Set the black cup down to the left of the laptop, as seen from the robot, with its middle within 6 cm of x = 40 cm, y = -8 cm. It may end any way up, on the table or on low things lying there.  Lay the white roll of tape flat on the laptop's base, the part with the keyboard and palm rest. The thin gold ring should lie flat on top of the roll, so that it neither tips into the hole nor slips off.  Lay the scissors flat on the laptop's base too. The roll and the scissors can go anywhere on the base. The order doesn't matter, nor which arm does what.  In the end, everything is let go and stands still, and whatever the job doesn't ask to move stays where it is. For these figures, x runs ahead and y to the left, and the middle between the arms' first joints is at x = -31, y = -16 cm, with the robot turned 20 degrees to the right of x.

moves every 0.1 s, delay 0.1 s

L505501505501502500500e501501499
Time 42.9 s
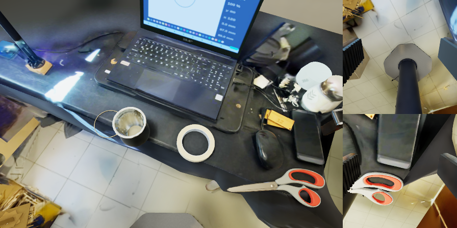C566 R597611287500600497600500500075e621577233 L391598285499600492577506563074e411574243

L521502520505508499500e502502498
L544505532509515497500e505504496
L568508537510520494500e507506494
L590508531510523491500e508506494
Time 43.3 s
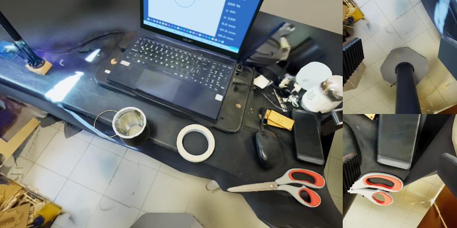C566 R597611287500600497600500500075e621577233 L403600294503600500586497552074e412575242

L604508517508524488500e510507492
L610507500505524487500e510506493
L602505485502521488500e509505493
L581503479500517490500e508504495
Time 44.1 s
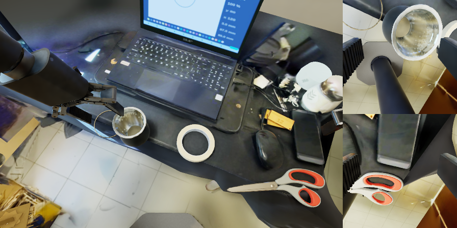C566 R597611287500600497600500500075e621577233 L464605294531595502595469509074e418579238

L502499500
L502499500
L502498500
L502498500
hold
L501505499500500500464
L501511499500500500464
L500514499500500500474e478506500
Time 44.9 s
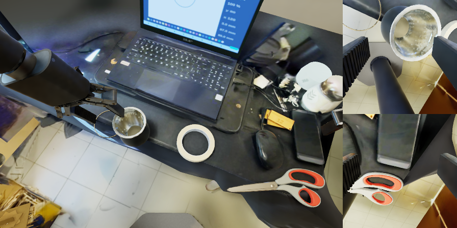C566 R597611287500600497600500500075e621577233 L465606294531595503595468509055e417580237

L499515499500500500494e471506502
L494516499500501501505
L497511499
L502510499e482501502
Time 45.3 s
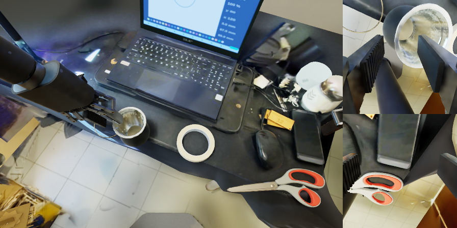C566 R597611287500600497600500500075e621577233 L464611294532595503594468509036e409582237

L504512500e479501504
L501515500
L502511500
L503508498e487499502
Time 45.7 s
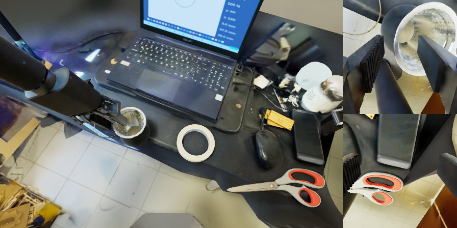C566 R597611287500600497600500500075e621577233 L466616295532595502594468508036e404583237

L501504499500500500464e487498504
L497502500500500501464
L500500500500500501476
L501500500500500500494
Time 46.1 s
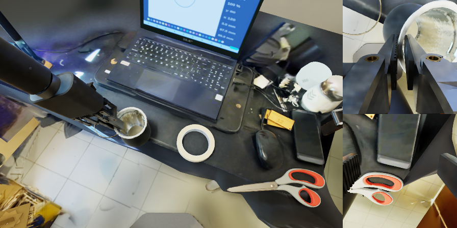C566 R597611287500600497600500500075e621577233 L466618294532595502594468508007e401583238

L501500500500500500494
L501500499500500500494
L501494499
L500488500
L501485501
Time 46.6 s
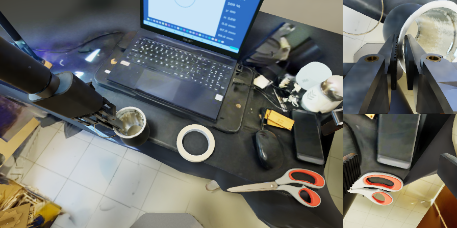C566 R597611287500600497600500500075e621577233 L466617294531595502595469509007e401582238

L502484500e491489512
L502488500e487490511
L498490501
L499487501
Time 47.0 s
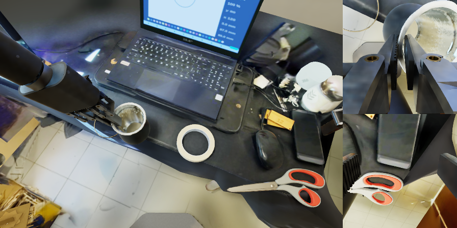C566 R597611287500600497600500500075e621577233 L467612294532595502594468509007e399579242

L501485501
L502485500e493489510
L502489500e490490509
L498495501
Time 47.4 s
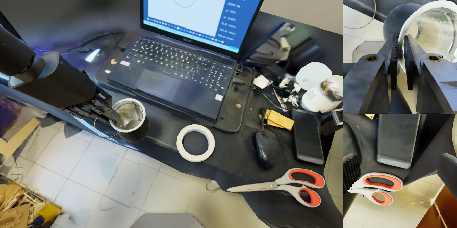C566 R597611287500600497600500500075e621577233 L467606294532595502594468509007e399576245

hold
hold
hold
L492501511500494500494e497500500
L465503539500476500494e490501498
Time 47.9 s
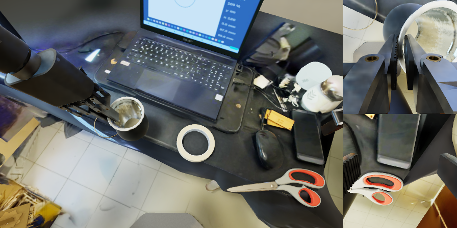C566 R597611287500600497600500500075e621577233 L466605295531595503594469510007e397575246

L429505566500457500494e482503496
L400508575500447500494e478503495
L387509565500446500494e477503494
L394508545500453500494e480502495
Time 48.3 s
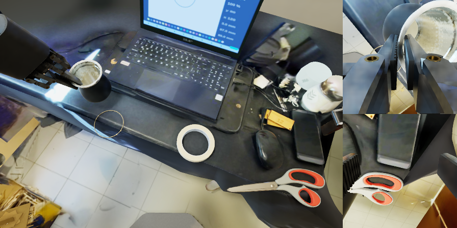C566 R597611287500600497600500500075e621577233 L434607322523595522569468566007e390576244

L430506523500471500494e488501496
L472503507500489500494e495500499
L496501501
hold
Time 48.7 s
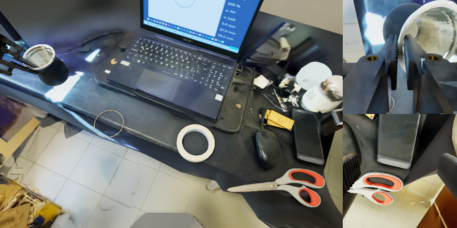C566 R597611287500600497600500500075e621577233 L408609331513595529540468586007e385576243

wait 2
L500506500
L500512500
L500515499
L500515499
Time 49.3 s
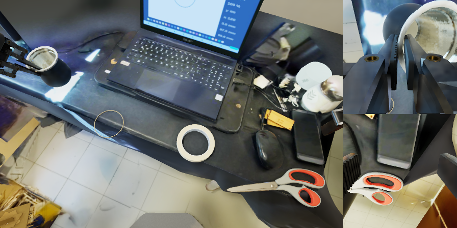C566 R597611287500600497600500500075e621577233 L409612331514595529539468586007e385578242

L500514499
L500510499
L500507499
L500504500499500500532
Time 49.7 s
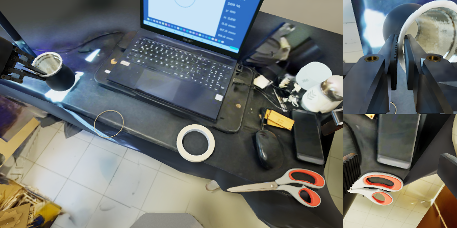C566 R597611287500600497600500500075e621577233 L409617331514595529539468586007e385580240

L500501500499500500532
L500499500500501500527
L500500500500501500509
hold
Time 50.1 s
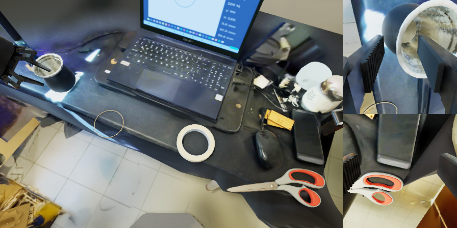C566 R597611287500600497600500500075e621577233 L409618331514595528540469586036e385579240

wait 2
L499495498
L498489496
L498486497
L498486497
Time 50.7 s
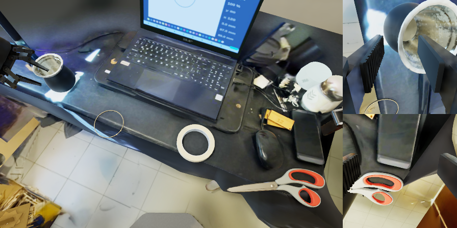C566 R597611287500600497600500500075e621577233 L409615330514595528541469586037e385579240

L499489498
L499489498e506499502
L499488497e506499502
L500486497
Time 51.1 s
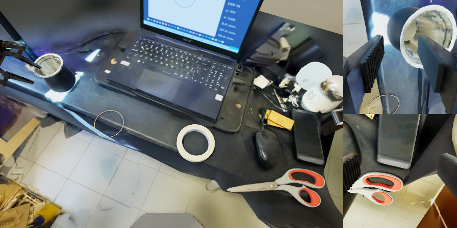C566 R597611287500600497600500500075e621577233 L407610329513595528540469586037e385578241

L499486497
L499490498
L500495500
hold
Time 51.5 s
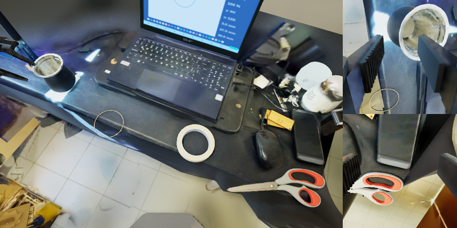C566 R597611287500600497600500500075e621577233 L407606327513595528541469586037e386577243

hold
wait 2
R496502502501497500500e500500499
R485507508504489502500e500502498
R470512513507478504500e499504496
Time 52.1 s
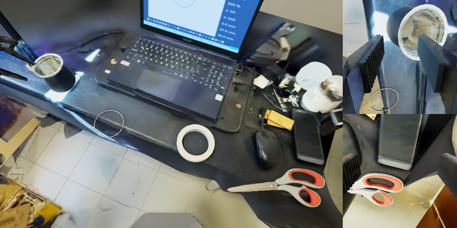C566 R596611287500600497600500501075e621577233 L407606328513595528541469586037e386576243

R454517514509470505500e499505494
R439520512510464507500e499505493
R426520505512460509500e500506491
R417519494512459511500e500507490
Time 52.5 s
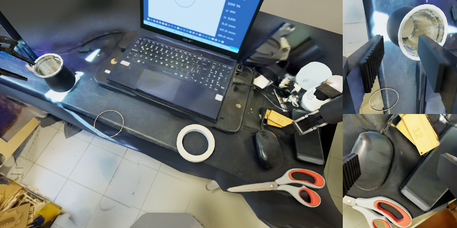C566 R573618295487599511585506552075e621579230 L407606328513595528541469586037e386576243

R413516483512460512500e500507490
R417512474511463512500e500506491
R425508468510468512500e501505492
R437504468508475511500e501504492
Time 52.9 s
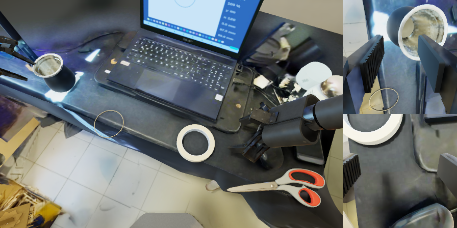C566 R536623288461591514541503591075e622582226 L407606328513595528541469586037e386576243

R454501472505481509500e500503495
R473500482503489506500e500502497
R492501492501497501500e501501498
R499501498
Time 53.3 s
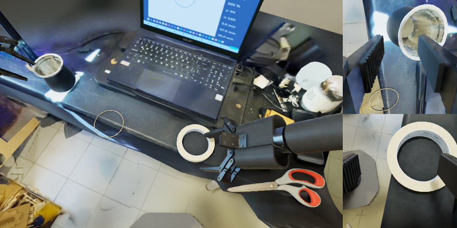C566 R519624278448585510518500598075e622583224 L407606328513595528541469586037e386576243

hold
hold
hold
hold
R498505499500500500464
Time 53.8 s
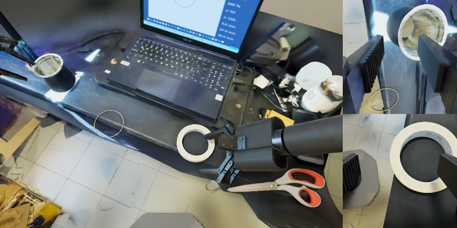C566 R519624278448585510517500598075e622583224 L407606328513595528541469586037e386576243

R495510498500500501464
R493512496500500501474
R494513496500500500494
R496508497499499500505e503497503
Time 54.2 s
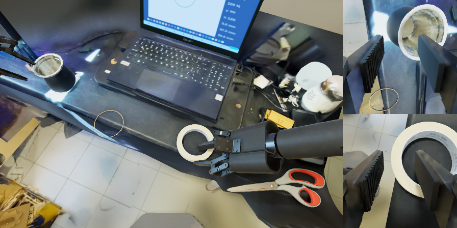C566 R516627277448585510518499598034e621585222 L407606328513595528541469586037e386576243

R497508498e504495504
R498512501
R498514501
R498510500
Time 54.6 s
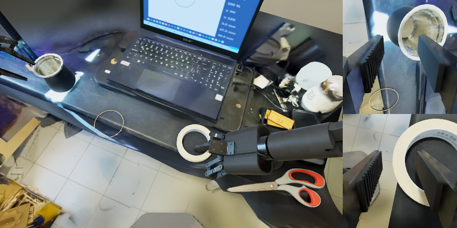C566 R515632277447585509517500599036e621585222 L407606328513595528541469586037e386576243

R498507499
R499504499500500500464e504497502
R500501499500500500464e504496503
R501500500501500499477
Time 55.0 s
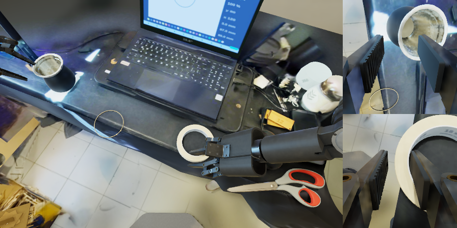C566 R514634277447584509517500599020e621585222 L407606328513595528541469586037e386576243

R501500501500500499484
R500500500500500500484
R500500501500500500484
R502495500
